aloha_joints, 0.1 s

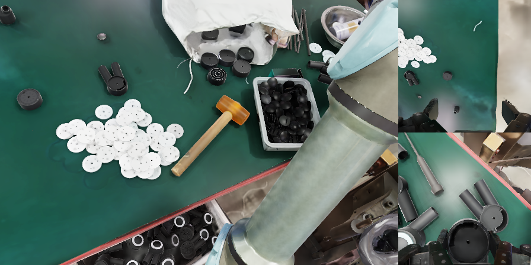R joints 42 -60 89 -122 -99 -100, 514 -689 92, -9 -12 -99, -80 60 1, 58. L joints 72 -128 111 -103 -82 -16, 372 322 447, 51 0 -86, -2 100 -1, 87. Camera 82 7 781, 44 -26 -86, -28 -95 14
[1.258, -2.226, 1.935, -1.802, -1.428, -0.278, 1.00, 0.732, -1.039, 1.554, -2.122, -1.724, -1.753, 0.67]

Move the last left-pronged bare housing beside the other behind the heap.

[1.258, -2.226, 1.935, -1.802, -1.428, -0.278, 1.00, 0.782, -1.090, 1.562, -2.073, -1.722, -1.661, 0.51]
